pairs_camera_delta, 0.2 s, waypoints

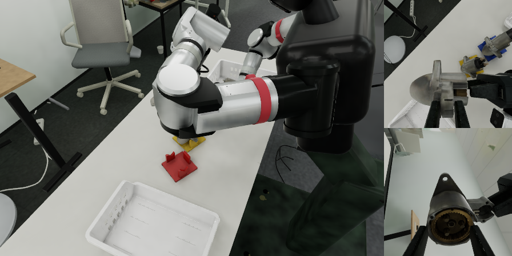R -22 -105 924, -89 7 -45, 26 -73 -63, 55. L -48 -159 829, -32 39 86, 91 -13 40, 17. Camera 913, 0 -68 -73

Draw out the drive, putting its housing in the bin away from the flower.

R: position x=+0 y=+2 z=+2 rotation rx=-2.5 ry=-4.3 rz=+4.1 | L: position x=+10 y=-3 z=+1 rotation rx=-2.6 ry=-4.4 rz=+4.0 grip=-16
